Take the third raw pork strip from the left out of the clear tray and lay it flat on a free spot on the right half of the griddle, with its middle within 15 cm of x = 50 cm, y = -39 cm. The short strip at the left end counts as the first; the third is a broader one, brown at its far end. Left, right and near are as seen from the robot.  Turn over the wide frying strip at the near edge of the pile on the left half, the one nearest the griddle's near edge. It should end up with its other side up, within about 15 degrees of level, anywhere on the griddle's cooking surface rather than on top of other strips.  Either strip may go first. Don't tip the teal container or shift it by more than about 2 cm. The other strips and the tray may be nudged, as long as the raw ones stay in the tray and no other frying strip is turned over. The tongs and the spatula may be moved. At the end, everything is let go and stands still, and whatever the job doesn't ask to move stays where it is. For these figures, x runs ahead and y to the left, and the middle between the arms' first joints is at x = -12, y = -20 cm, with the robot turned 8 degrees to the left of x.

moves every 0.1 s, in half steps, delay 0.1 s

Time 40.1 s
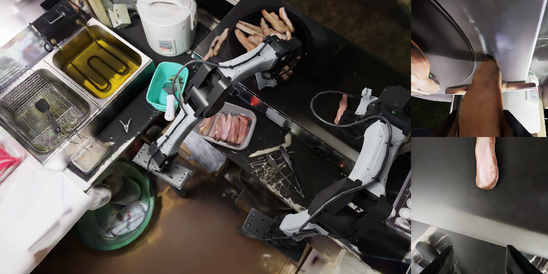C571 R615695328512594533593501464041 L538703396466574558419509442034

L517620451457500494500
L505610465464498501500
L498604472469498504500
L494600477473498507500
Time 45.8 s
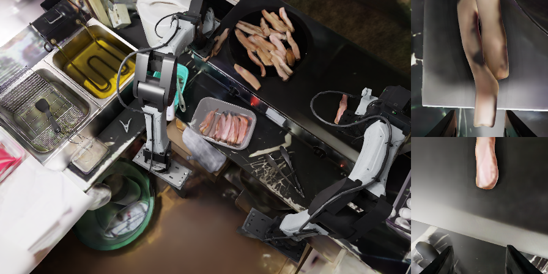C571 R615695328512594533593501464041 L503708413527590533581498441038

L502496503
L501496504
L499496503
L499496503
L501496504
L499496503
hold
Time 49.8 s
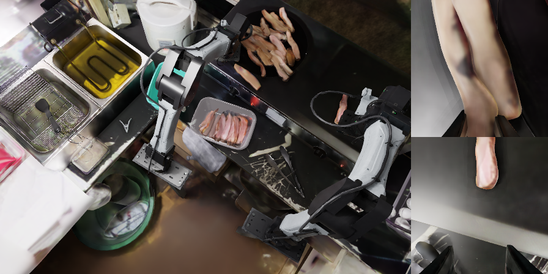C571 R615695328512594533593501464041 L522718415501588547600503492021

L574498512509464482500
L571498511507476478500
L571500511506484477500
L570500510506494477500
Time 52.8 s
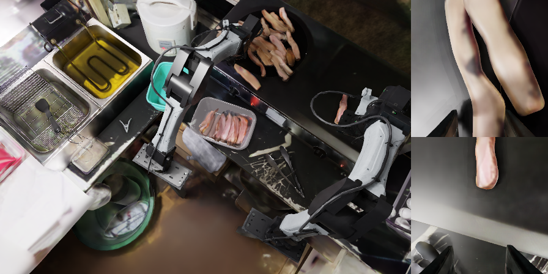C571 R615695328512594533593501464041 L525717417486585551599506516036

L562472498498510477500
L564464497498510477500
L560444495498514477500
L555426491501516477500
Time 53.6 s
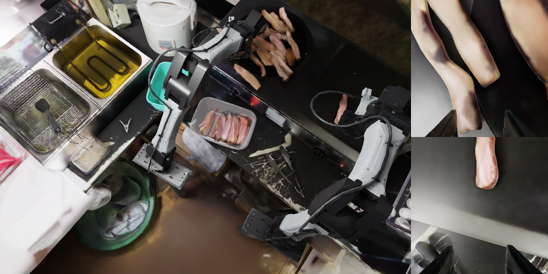C571 R615695328512594533593501464041 L530709412500588548600499502037

L439378462510552500500
L442400462507552503500
L460428467505542504500
L472444473504534502500
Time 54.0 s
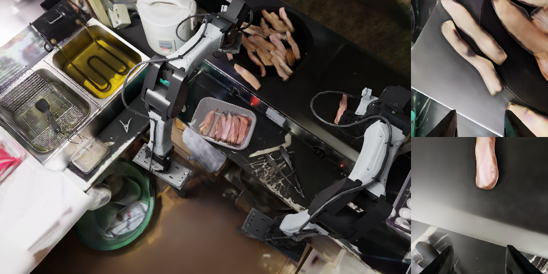C571 R615695328512594533593501464041 L521693407511586550598500479037

L485460481503522501500
L489468488502512499500
L492470491503506498500
L491468494505502497500
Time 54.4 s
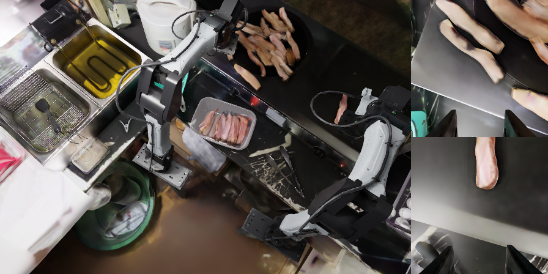C571 R615695328512594533593501464041 L519691405515586548595501468037

L492468496505500497500
L491468497504500495500
L492470498505500494500
L496478501505500497500
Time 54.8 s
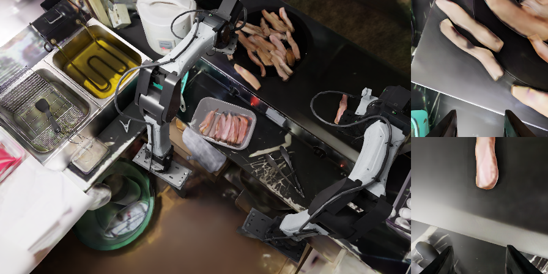C571 R615695328512594533593501464041 L518689404516586548594501467037

L499488498
hold
hold
hold
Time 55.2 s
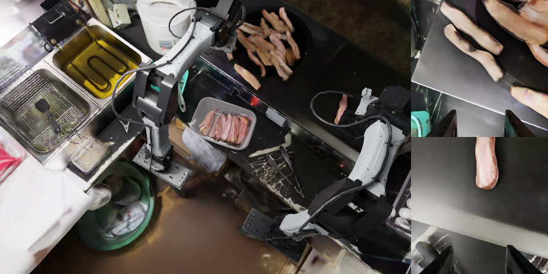C571 R615695328512594533593501464041 L518687404517585550594500467037

hold
hold
hold
hold
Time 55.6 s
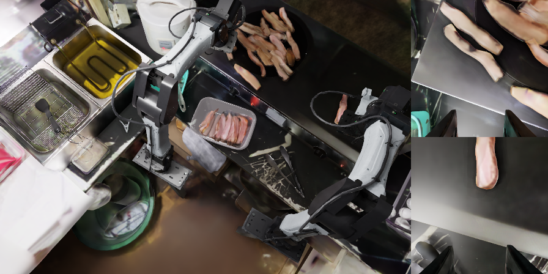C571 R615695328512594533593501464041 L518687404517585550594500467037

hold
hold
hold
hold
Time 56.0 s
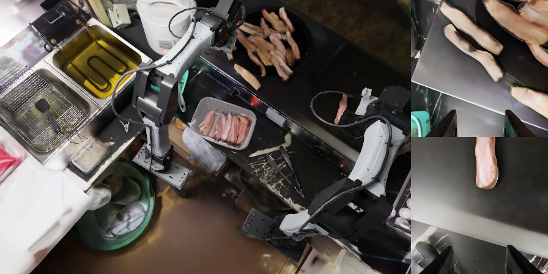C571 R615695328512594533593501464041 L518687404517585550594500467037

hold
hold
hold
hold
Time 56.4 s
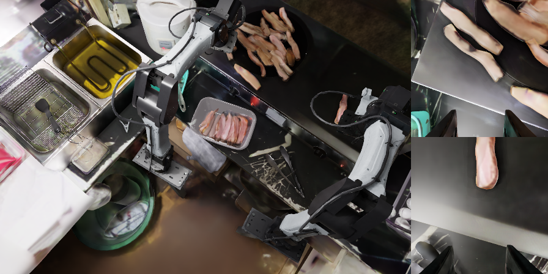C571 R615695328512594533593501464041 L518687404517585550594500467037

done
